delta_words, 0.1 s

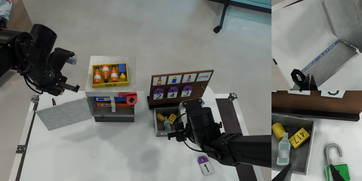R 183 697 350, -9 74 67, 98 -5 18, 46. L -222 561 388, 8 97 22, 93 0 -36, 0. Camera 780, 1 82 58, 100 -1 0

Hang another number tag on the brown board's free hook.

R left 11 up 21 away 29 tipaway 13 cw 2 tipleft 3 open 1 L right 0
